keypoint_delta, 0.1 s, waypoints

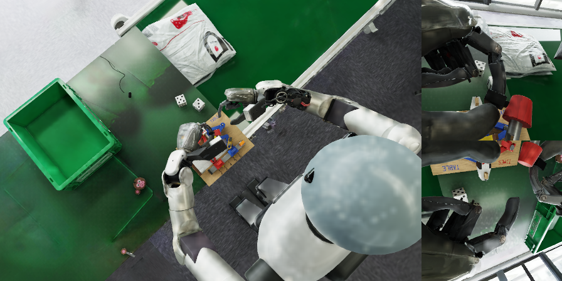R 53 964 257, -50 50 -71, -86 -30 40, 40, tips 94 95 105, 39 150 136, 15 103 70, -4 109 76, -20 105 68. L -4 1000 212, 63 72 28, 18 22 -96, 9, tips 90 -113 94, 40 -129 128, 15 -102 70, -3 -112 70, -17 -107 70. Camera 1236, -1 98 18, 100 1 0

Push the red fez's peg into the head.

R516489487495521516489502512t500501500i500499500 L494508506522476494526482478m500500500
